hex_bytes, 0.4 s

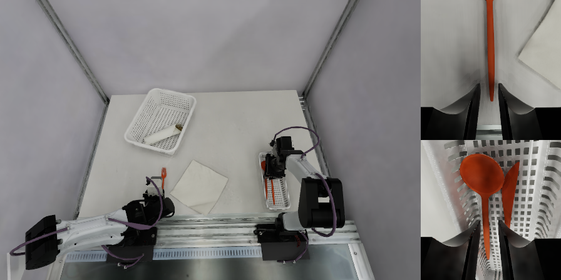R 249 958 368, -15 96 25, 98 18 -7, 21. L -236 958 256, -2 70 72, 100 2 1, 20. Camera 983, -1 86 51, 100 2 0

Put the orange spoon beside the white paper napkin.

7FE7FE7FE800800800BE3800800800800800800C2F
